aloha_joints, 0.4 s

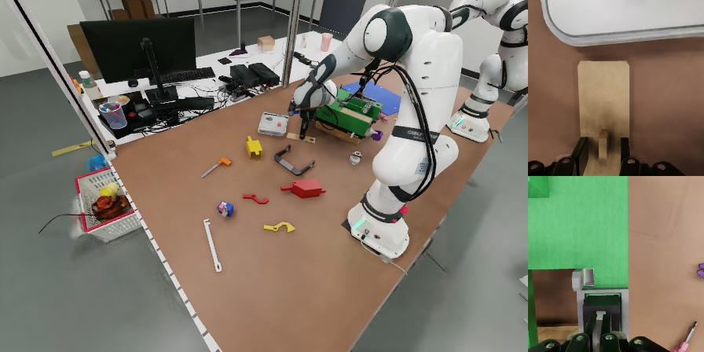R joints 53 28 -8 -90 4 117 32, 457 -24 197, 1 -2 -100, 23 -97 2, 8. L joints -18 24 -3 -127 2 150 -56, 514 340 21, 0 0 -100, 57 -82 0, 32. Camera -50 1170 752, 47 -48 -74, -66 -75 7
[-0.310, 0.426, -0.056, -2.214, 0.031, 2.624, -0.975, 0.36, 0.933, 0.491, -0.133, -1.577, 0.071, 2.039, 0.565, 0.09]

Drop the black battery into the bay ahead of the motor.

[-0.310, 0.426, -0.056, -2.214, 0.031, 2.624, -0.975, 0.36, 0.931, 0.506, -0.128, -1.620, 0.075, 2.105, 0.561, 0.00]
